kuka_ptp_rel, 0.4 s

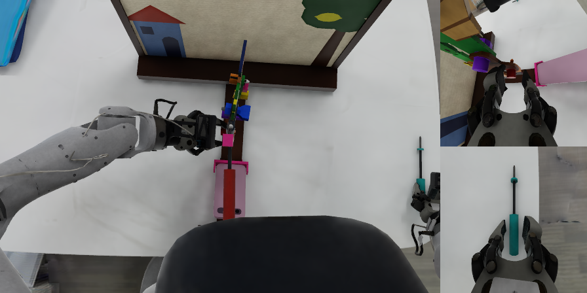R joints -103 -7 42 -93 -2 10 -27, 273 -497 23, 72 -3 -69, -5 -100 0, 36. L joints 26 -46 7 -86 65 -23 17, 381 33 145, 10 -87 -49, -96 4 -28, 32. Camera 193 31 1072, 17 0 -99, 1 -100 0

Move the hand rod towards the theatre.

R: PTP_REL {A1 0.38, A2 -1.16, A3 0.04, A4 0.85, A5 -0.60, A6 0.38, A7 0.49}
R: GRIP(0.0)
L: GRIP(32.2)
